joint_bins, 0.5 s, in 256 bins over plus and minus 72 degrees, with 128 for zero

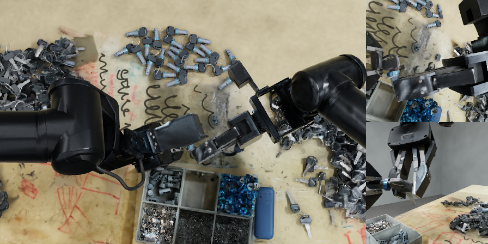R joints -64 -30 85 -68 -96 70 58, 336 -13 173, -52 85 -14, 9 -11 -99, 12. L joints -84 47 -97 -127 91 55 23, 355 46 161, 28 -41 -87, -93 -35 -13, 25. Camera 154 14 1073, 26 1 -96, 5 -100 0

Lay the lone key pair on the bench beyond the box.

127 129 129 129 130 129 130 56 128 128 128 128 128 128 128 0
